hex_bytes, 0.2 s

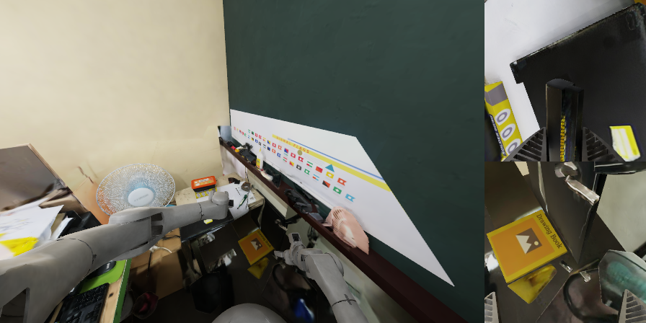R 240 844 403, -2 86 51, 100 0 4, 119. L -197 717 616, -27 80 54, 3 57 -82, 32. Base. Camera 820, -1 51 86, 100 1 0

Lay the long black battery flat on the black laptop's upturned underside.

8008008008008008000278208C394E7F47FC805CF0800800800
